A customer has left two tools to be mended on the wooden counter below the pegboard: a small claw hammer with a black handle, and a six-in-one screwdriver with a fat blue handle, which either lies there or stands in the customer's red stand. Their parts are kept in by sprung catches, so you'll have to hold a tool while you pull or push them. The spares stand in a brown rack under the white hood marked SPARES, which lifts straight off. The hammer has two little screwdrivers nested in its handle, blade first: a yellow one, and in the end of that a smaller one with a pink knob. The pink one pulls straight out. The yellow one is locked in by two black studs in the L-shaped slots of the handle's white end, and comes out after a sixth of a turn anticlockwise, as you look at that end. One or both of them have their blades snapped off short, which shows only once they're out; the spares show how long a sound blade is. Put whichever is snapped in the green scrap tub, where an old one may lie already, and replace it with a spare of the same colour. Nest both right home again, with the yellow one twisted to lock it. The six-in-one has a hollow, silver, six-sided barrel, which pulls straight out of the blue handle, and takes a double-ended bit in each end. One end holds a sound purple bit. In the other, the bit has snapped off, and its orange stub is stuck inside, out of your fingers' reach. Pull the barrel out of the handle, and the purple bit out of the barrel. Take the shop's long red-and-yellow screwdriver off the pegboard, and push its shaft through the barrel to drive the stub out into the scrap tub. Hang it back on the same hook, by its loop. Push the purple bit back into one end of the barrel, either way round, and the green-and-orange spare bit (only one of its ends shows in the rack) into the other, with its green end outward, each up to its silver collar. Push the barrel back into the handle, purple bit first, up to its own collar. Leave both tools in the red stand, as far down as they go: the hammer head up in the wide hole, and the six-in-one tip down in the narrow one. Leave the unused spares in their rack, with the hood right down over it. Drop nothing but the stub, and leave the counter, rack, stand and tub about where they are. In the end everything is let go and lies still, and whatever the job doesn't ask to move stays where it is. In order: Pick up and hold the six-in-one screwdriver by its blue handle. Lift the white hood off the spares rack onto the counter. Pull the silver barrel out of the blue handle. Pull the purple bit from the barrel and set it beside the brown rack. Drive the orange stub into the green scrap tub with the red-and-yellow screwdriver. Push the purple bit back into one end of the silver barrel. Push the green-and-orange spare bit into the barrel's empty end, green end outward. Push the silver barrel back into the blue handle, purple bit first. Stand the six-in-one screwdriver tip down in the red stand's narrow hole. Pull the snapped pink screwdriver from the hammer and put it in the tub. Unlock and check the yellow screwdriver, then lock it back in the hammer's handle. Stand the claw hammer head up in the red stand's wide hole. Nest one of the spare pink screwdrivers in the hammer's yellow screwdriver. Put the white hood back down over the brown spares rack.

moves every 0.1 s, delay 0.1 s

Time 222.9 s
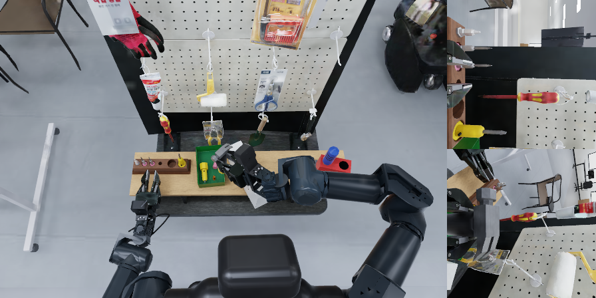C563 R492724356437544564572502570030e610698306 L426770363506498600600499494024e407743230

L494517500497499501500
L494516500497499501500
L494516499497499501500
L496514498497499501500
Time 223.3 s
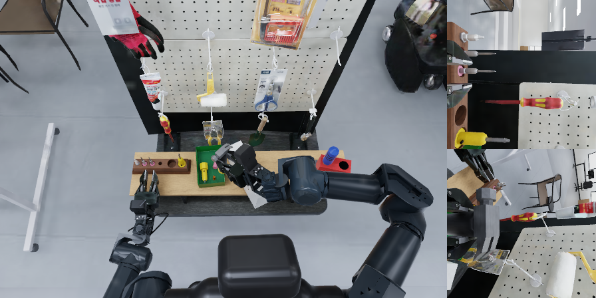C563 R492724356437544564572502570030e610698306 L424771364504498600600499496024e408744231

L498513498497499501500
L499512498497500501500
L499512497497500501500
L498512497497500502500
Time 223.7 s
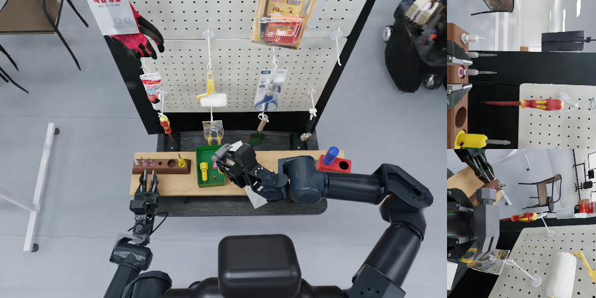C563 R492724356437544564572502570030e610698306 L424772364504498600600499496024e408745231

L498512497497500502500
L498512497497500501500
L498512497497499501500
L498513497497499501500
L499512497497500501500
L499512497497500502500
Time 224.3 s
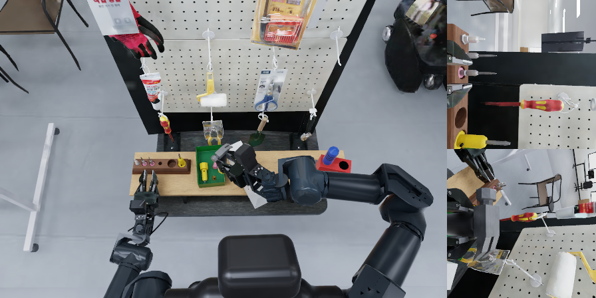C563 R492724356437544564572502570030e610698306 L423772364503498600600499497024e408745231

L499512497497500502500
L499512497497500501500
L499512497497500501500
L499512497497500501500
L499512497497500501500
L499512497497500501500
L499512497497500501500
L499509498
